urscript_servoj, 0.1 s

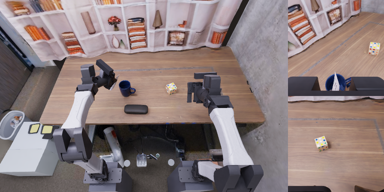R joints 0 72 72 -41 -1 -1, 338 -251 235, 75 1 -66, 2 -100 0, 74. L joints 3 93 81 -18 37 30, 465 192 244, 72 -56 -40, -66 -73 -17, 13. Camera -105 7 913, 56 2 -83, -1 -100 -3
servoj([-0.0059, 1.2537, 1.2525, -0.7172, -0.0154, -0.0190]) # right
rq_move(1) # right
servoj([0.0510, 1.6289, 1.4109, -0.3061, 0.6466, 0.5261]) # left
rq_move(212) # left

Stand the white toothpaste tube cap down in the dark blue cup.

servoj([0.0465, 1.6398, 1.4161, -0.3010, 0.6497, 0.5208]) # left
rq_move(222) # left
